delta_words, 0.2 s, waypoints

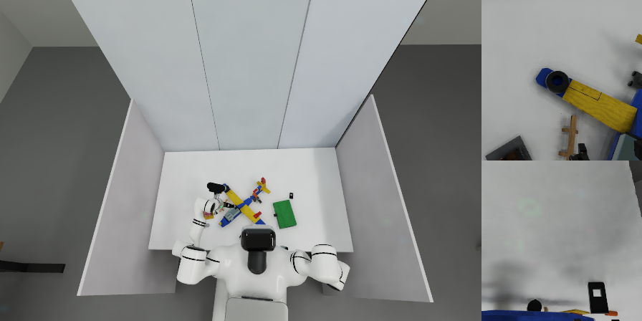R 5 1459 270, -74 50 45, -52 -1 -85, 33. L -109 1407 443, 22 93 28, 94 -13 -30, 62. Camera 1522, -2 89 46, 100 2 0

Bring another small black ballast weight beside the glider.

R right 20 up 24 away 3 tipnear 1 cw 1 tipright 1 open 1
